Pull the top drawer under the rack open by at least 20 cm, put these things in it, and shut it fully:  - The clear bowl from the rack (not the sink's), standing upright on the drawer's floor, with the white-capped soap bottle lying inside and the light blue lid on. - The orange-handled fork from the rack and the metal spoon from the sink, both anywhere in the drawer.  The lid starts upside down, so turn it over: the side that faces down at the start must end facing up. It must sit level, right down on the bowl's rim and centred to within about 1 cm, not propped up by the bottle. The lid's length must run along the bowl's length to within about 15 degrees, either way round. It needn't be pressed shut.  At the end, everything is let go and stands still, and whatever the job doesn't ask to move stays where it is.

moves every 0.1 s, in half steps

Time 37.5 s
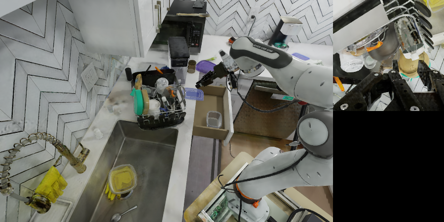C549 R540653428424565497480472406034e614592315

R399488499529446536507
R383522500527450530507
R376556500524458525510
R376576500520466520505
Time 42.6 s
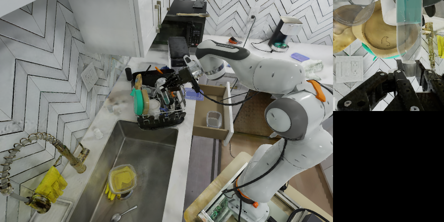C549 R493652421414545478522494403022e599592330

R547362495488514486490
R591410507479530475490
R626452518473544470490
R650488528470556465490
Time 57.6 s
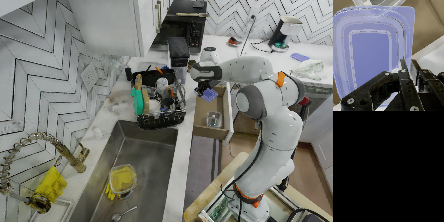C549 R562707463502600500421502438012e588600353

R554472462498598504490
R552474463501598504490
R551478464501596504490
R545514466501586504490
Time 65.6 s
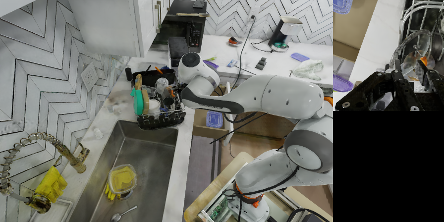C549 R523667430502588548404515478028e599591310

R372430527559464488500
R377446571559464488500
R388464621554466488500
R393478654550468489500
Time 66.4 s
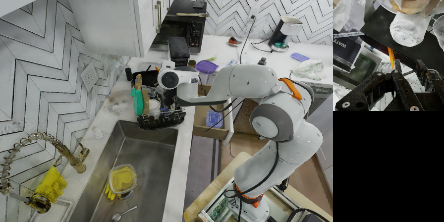C549 R494664461488558580419542458028e585594335

R439496659521488503506
R449494648518490502506
R461486605514494503505
R472476564512496504500
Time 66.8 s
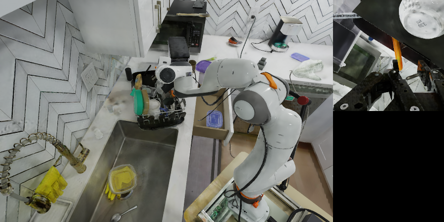C549 R489669480485555582421543457034e580601352

R478468529511498502500
R486460512511498502500
R491458504510498501500
R491462501510498501500
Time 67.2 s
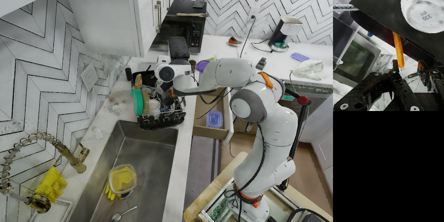C549 R487667483484553583421544457034e579603355

R494470499509500499500
R498480497506502501500
R504488495
R508494497
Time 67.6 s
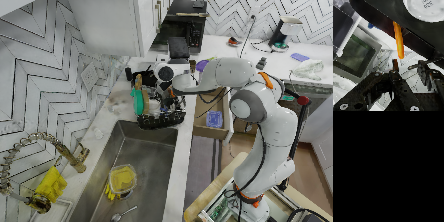C549 R485664483483551584421544457034e579603354

R509496496
R508500497
R507502496
R507504496
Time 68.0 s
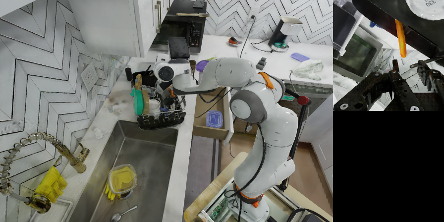C549 R486663483483550585421544458034e579603354

R507506496
R504504495
R504504495
R502502496
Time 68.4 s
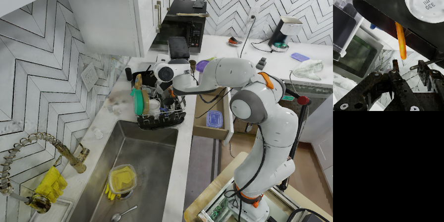C549 R486664483484551585421545458034e579602354

hold
hold
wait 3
R497514521
R493528540
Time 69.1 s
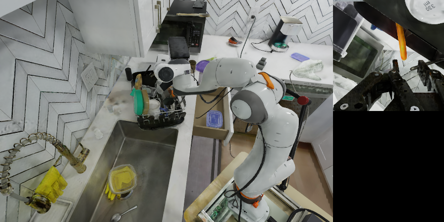C549 R487664483485551585421545459034e579603354

R488540558
R480548571
R470546575
R466540575
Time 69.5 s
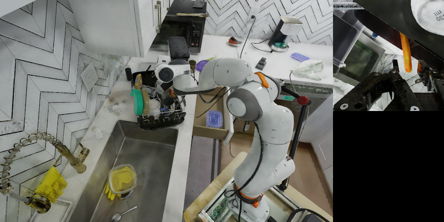C549 R488670489486551585421545460034e578606358

R466528558
R469516544
R473506532503494501500
R476502525503494501500
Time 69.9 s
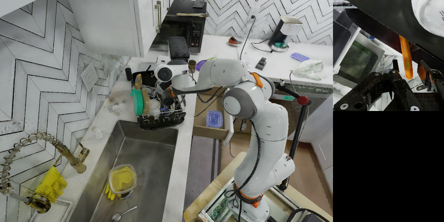C549 R487672493486551585420545460034e576609362

R478502521
R480504520
R483506518500496500466
R487506516500496500466
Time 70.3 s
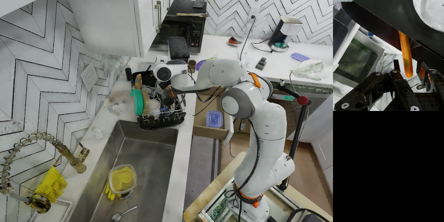C549 R485673494485551585421545459026e575610364

R490504511500496500469
R493500504500496500480
R497500499498498501486
R498506494498500501486
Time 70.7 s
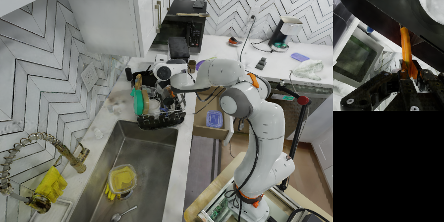C549 R484672496484550585421546459014e575611365

R500508493498500501487
R500508493
R501508494
R503508493
R503508493
R503508493
R503508493
R503508493
R503508493
R503488498502500503490
R501468502506500506490
R502444503510500508490
R503422505514500510490
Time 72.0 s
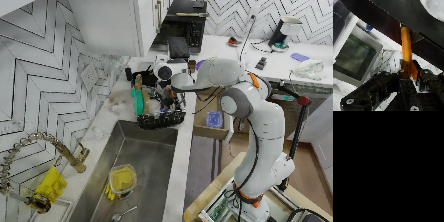C549 R483670496482549586421544458013e575611365

R507396500518498510490
R512374492523498509490
R520358487525500510490
R526350481525500510490
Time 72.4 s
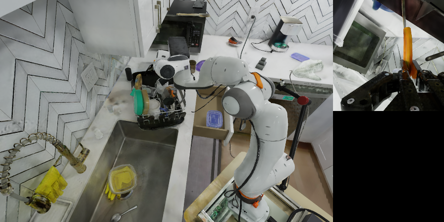C549 R483659496477541588419542460012e576608362

R528352477525500510490
R530356473524500508490
R527390480519502504490
R522422486514502500490
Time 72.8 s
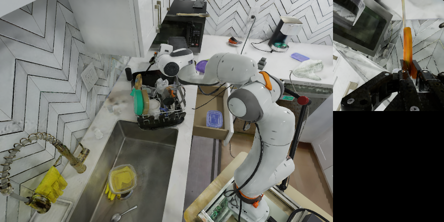C549 R485644493475532591417541462012e579604356

R537436466511502498490
R554436443509502499490
R579424412508504497490
R600410389508504497490
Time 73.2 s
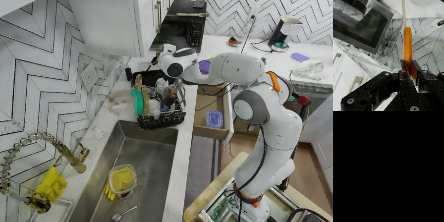C549 R489641486474532591417541462012e582600349

R627420383498512501490
R651436387490518507490
R660472416476526511490
R659500443467530512490
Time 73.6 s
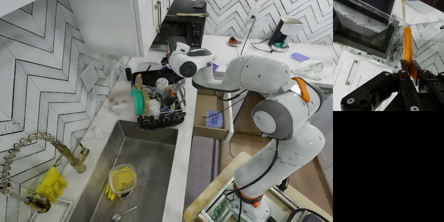C549 R506636474479539590411531466012e590593332

R651522468463534512490
R643532481459534515490
R645540488455536515490
R648544489451538516490
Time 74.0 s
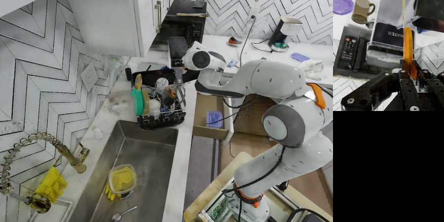C549 R528645473489557581403512479012e595591325

R652550491447540518490
R652556491444540520490
R647564502442538521490
R640570513440534522490
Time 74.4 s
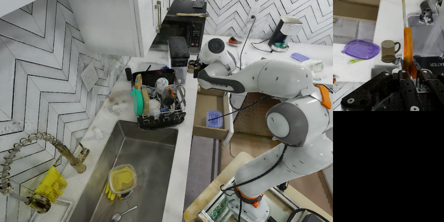C549 R553657473498578563400495502012e597591326

R623578534445532522490
R608584558448528522490
R588590583453524519490
R579596602454522518490
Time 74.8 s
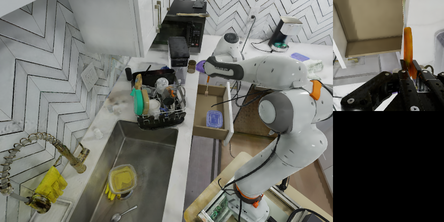C549 R573673478496591541404485525012e596593337

R570598617459520517490
R565600625460518516490
R558602629465514516490
R553604628466512517490
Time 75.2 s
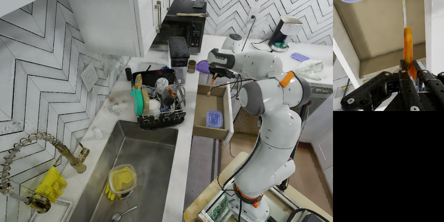C549 R586692491493597523411483543012e592603359

R540612620470508517490
R529618610474506515490
R510626592482500512490
R496630577486496512490
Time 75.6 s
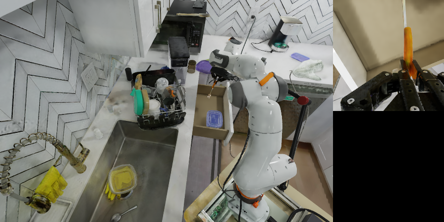C549 R594713503490599512416485553012e591619378

R479630559492494510490
R471628547495490511490
R466626544499490510490
R466624544504490509490
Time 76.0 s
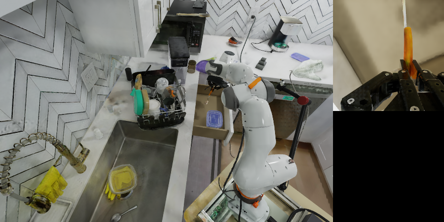C549 R593737506490599507417487554012e590634388

R468626542504490509490
R470628541504490509490
R473610539505490511490
R476592540507490510490
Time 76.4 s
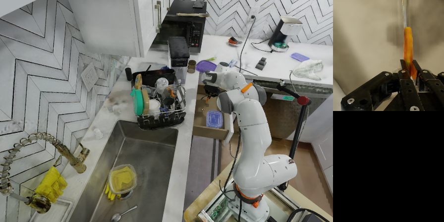C549 R592759508490599507417488554012e590646393

R479564538507490510490
R480544535505492511490
R479518530505492511490
R478504529505492511490
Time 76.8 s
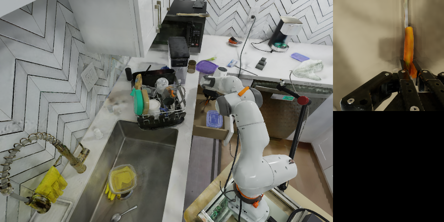C549 R592767509490599507417488554012e590653396

R480494528505492511490
R480488528505492511490
R480488525505492511516
R481490522505492511516
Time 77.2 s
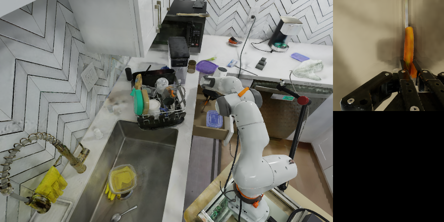C549 R591768510488599508416486553017e590654396

R484490520504492509516
R490492514502494506507
R491492508
R491494504
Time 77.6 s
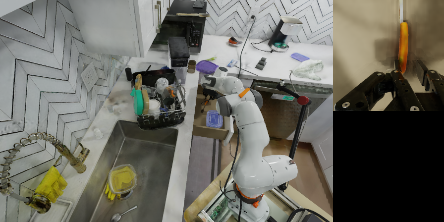C549 R590767512486599509416483551028e591655396

R491494501
R494496499
R498496497
R499498496
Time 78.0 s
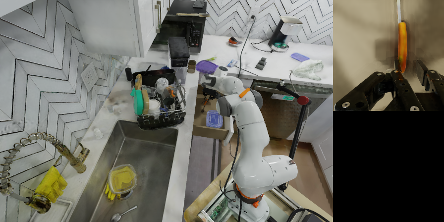C549 R589767513485598509415482550028e591656397

hold
hold
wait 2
R502470499
R501442497
